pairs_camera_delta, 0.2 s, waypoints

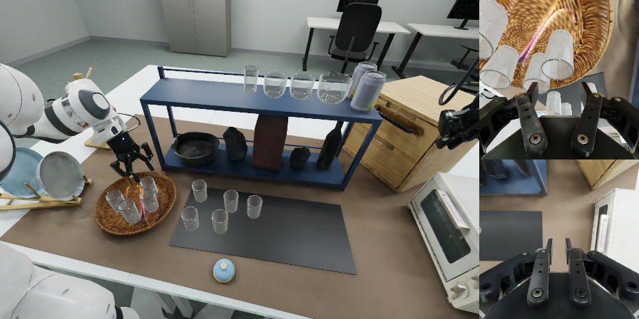R 477 -38 492, 1 54 84, 99 12 -9, 22. L -344 55 778, 41 82 40, 52 -57 64, 62. Camera 700, 2 -73 -68

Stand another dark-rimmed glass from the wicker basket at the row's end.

R: position x=+0 y=+0 z=+0 rotation rx=+0.0 ry=+0.0 rz=+0.1 grip=+1 | L: position x=-1 y=+9 z=+6 grip=+7
